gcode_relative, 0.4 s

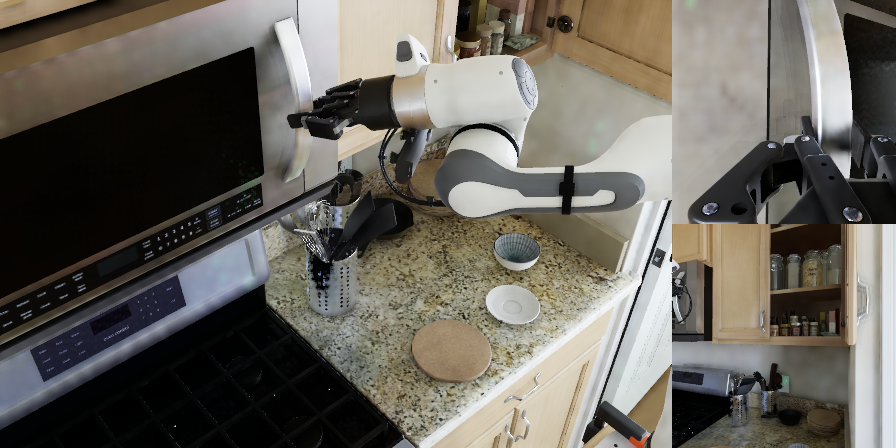R 553 418 726, 76 56 -34, -59 81 0, 31. Camera -309 922 1353, 64 -42 -65, -55 -83 0

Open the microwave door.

G91 G1 X-37.1 Y2.9 Z0.0 A0.0 B-0.1 C-1.1 S0.0
